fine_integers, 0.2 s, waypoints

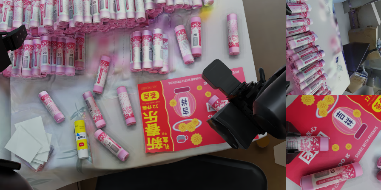R 276 -192 31, 7 28 -96, 73 -67 -14, 20. L 465 331 259, 78 -22 -58, -27 -96 0, 105. Camera 141 -197 852, 22 28 -94, 6 -96 -27
27644,-19226,3068,-26628,-11385,-2622,2041,46515,33112,25902,26650,-3650,13667,10460

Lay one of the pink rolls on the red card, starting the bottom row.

27841,-19233,4658,-26665,-11410,-2746,1439,46515,33112,25903,26650,-3650,13667,10460
